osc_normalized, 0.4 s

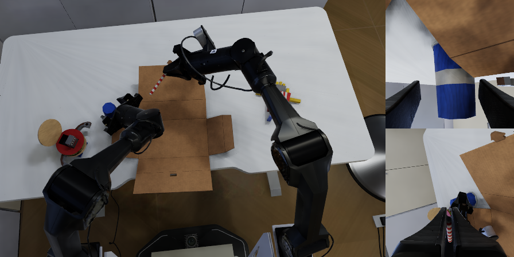R 462 19 183, 20 85 -49, -19 -46 -87, 6. L 411 203 59, 50 62 -61, -77 63 1, 66. Camera 31 -22 854, 36 -2 -93, -7 -100 -1

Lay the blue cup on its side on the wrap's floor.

[-0.004, 0.004, 0.003, 0.005, 0.009, 0.001, 1.00, 0.000, 0.001, -0.001, -0.001, 0.001, -0.005, 0.81]
